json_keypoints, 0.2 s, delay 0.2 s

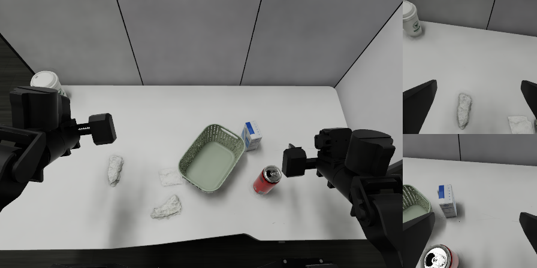R 308 -282 258, 77 8 -63, 10 -100 0, 86. L 345 264 295, 69 3 -72, 11 -99 6, 86. Camera 61 -5 791, 47 -2 -88, -1 -100 2
{"right": {"points": [215.3, -291.7, 333.5, 302.8, -229.6, 257.9, 313.3, -335.1, 257.8]}, "left": {"points": [262.1, 259.8, 381.6, 350.7, 211.2, 298.0, 338.7, 316.3, 291.4]}}

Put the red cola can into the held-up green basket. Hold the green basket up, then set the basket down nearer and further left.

{"right": {"points": [129.6, -273.8, 254.0, 214.4, -198.1, 188.5, 240.1, -300.9, 188.7]}, "left": {"points": [259.6, 161.9, 353.5, 335.2, 118.0, 255.6, 291.1, 212.5, 236.6]}}
